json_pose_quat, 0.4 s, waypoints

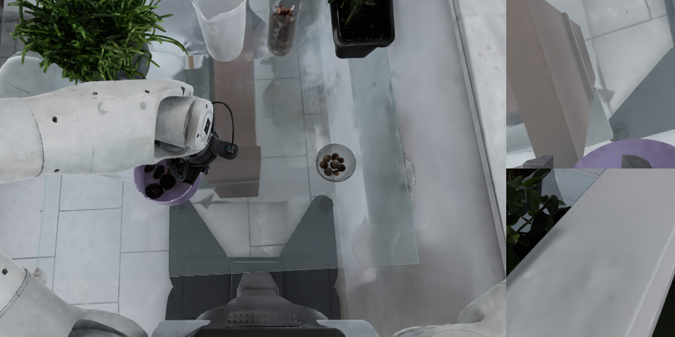R 563 -500 409, 72 41 -56, 50 -87 1, 79. L 340 117 156, 0 -6 -100, -97 26 -2, 29. Camera 157 12 855, 22 0 -97, 0 -100 0
{"right": {"position": [0.563, -0.500, 0.409], "rotation": [0.117, -0.852, -0.231, -0.455], "gripper": 0.079}, "left": {"position": [0.340, 0.117, 0.156], "rotation": [0.019, 0.609, -0.793, 0.026], "gripper": 0.029}}

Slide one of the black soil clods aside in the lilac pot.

{"right": {"gripper": 0.080}, "left": {"position": [0.330, 0.250, 0.154], "rotation": [0.000, 0.610, -0.792, 0.003], "gripper": 0.030}}
